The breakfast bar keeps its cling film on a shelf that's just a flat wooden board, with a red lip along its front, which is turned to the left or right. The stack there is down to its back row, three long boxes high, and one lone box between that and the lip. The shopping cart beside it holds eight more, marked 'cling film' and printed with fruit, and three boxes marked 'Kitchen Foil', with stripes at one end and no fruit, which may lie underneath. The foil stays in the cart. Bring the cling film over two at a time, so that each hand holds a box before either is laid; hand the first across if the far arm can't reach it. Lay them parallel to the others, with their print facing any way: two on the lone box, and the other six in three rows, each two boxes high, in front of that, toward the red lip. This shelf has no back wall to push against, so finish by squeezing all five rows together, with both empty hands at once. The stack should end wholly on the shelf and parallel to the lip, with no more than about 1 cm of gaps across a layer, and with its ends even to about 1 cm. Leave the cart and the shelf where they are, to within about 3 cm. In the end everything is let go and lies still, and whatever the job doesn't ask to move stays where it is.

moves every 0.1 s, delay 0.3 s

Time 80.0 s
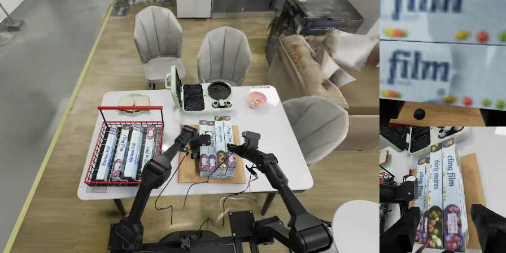C555 R550706366473569567594535501068 L505755387520598510499510401083

L501498499
L501498499
L501498499
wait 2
L496496500
L491494500500499499500
L481479502501491496500
L472463506502483493500
L460446514503470490471
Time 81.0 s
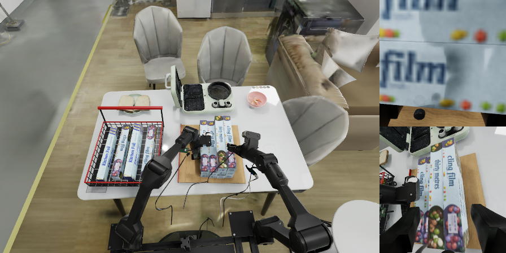C555 R550706366473569567594535501068 L506756386519598509499509400083

L448435523505460488471
L429445527504452491484
L414461528503449494500
L403478527501447498500
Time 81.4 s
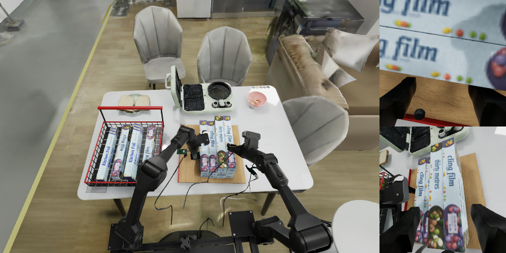C555 R550706366473569567594535501068 L503746383525596511516507402063

L397486527501446500500
L393489527500445502500
L392489525500445502500
L396489522501449503500
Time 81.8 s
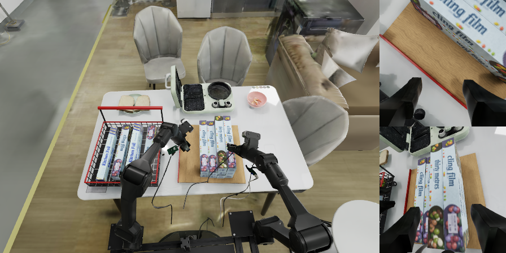C555 R550706366473569567594535501068 L483733387523594524565503424055

L400490518500453503500
L420493513500466504500
L437494510500476505500
L455495509501487506500
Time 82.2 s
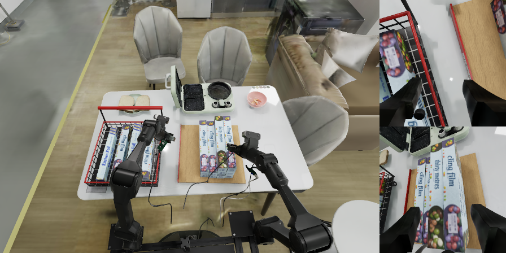C555 R550706366473569567594535501068 L456729391509595531596500472055

L466496507502493506500
L470499507502496506500
L472500507501497506500
L472499507502497506500
